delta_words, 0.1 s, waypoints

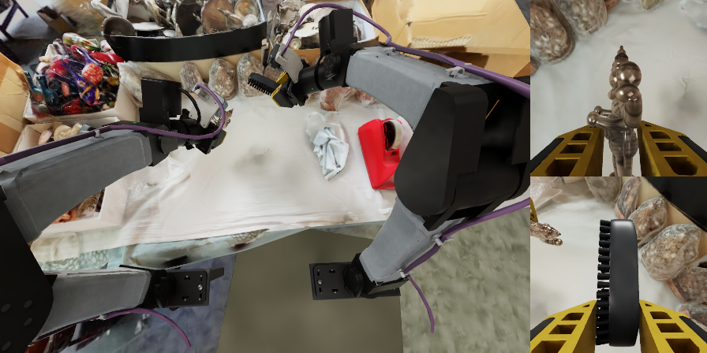R 39 419 419, -70 63 33, 33 -12 93, 30. L -123 468 327, 40 71 58, 79 5 -60, 25. Camera 568, 2 93 38, 100 -2 0

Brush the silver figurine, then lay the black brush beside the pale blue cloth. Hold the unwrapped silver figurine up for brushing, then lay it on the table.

R left 3 up 7 near 13 tipaway 2 ccw 19 tipleft 4 close 7 L right 46 up 37 near 1 tipaway 7 cw 21 tipright 6 close 11
